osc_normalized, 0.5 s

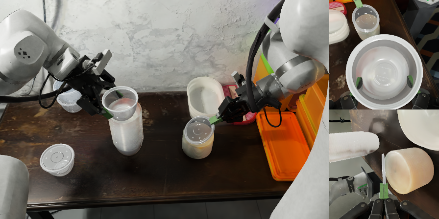R 385 -179 128, -15 85 -50, 9 -49 -87, 1. L 378 124 220, -19 -64 -74, -96 27 1, 78. Camera -189 15 829, 67 -4 -74, -6 -100 1

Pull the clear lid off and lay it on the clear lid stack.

[0.000, 0.000, -0.001, 0.000, 0.000, 0.000, 1.00, 0.000, 0.001, -0.003, 0.002, 0.002, -0.001, 0.01]
